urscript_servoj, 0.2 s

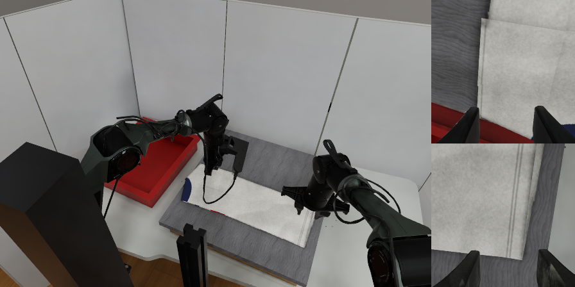R joints 26 87 -63 -5 59 28, 290 -185 190, 17 4 -98, -1 -100 -4, 37. L joints -30 111 -92 11 65 50, 383 109 190, 25 5 -97, -97 -6 -25, 36. Camera -248 -110 899, 68 24 -69, 33 -94 0
servoj([0.4458, 1.5221, -1.0958, -0.0840, 1.0331, 0.4903]) # right
rq_move(159) # right
servoj([-0.5309, 1.9409, -1.6058, 0.1970, 1.1388, 0.8671]) # left
rq_move(163) # left

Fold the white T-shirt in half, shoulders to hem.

servoj([0.5326, 1.5621, -1.1248, -0.0999, 0.9978, 0.5722]) # right
rq_move(157) # right
servoj([-0.4802, 1.8762, -1.5201, 0.1884, 1.1095, 0.8536]) # left
rq_move(162) # left
